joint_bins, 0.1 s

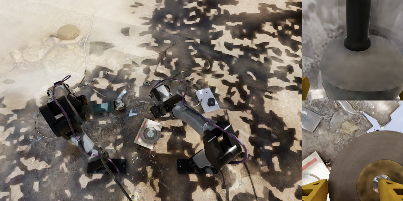R joints 34 85 58 -40 0 2, 278 -42 98, 32 21 -92, 53 -85 -1, 50. L joints 34 114 80 -62 11 -66, 300 391 32, 1 -21 -98, 98 17 -2, 93. Camera -104 -17 926, 47 2 -88, 0 -100 -2

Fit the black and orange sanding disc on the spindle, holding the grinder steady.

137 144 149 123 128 128 102 128 128 128 128 128 128 243
